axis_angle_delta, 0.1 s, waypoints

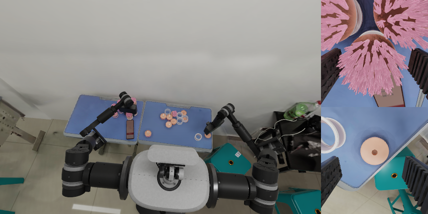R 426 -324 88, 0 0 -100, 62 -79 0, 63. L 535 325 59, 0 -1 -100, -11 -99 1, 66. Camera -91 36 1301, 50 3 -87, 8 -100 1

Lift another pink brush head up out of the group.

right position: -0.2 0.0 -0.3; rotation: -0.63 0.69 0.36 0.1; gripper: 6.4
left position: 0.0 0.1 0.0; rotation: 0.94 0.26 0.23 0.5; gripper: 5.1
